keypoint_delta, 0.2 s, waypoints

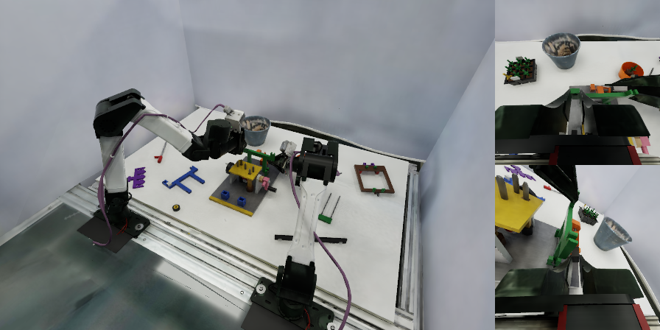R 91 635 804, -88 0 48, 43 -47 77, 14. L -26 559 821, 48 21 85, 87 -1 -49, 18. Camera 692, -1 63 77, 100 1 0

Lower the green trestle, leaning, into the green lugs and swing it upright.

R498500502506493510494506489 L500500500484500509516500491
